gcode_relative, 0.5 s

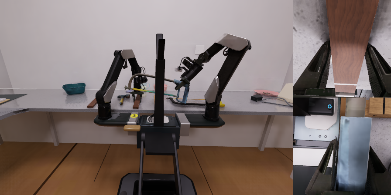R 91 -131 173, -2 68 -74, 100 2 -1, 25. L 259 153 17, -7 0 -100, 0 -100 0, 42. Camera -787 40 389, 95 3 -31, 4 -100 0

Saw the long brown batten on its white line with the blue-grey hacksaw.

T1 G91 G1 X0.0 Y0.0 Z0.0 A0.0 B0.0 C0.0 S0.0
T2 G91 G1 X0.5 Y0.1 Z-3.3 A-0.2 B0.3 C0.2 S61.5
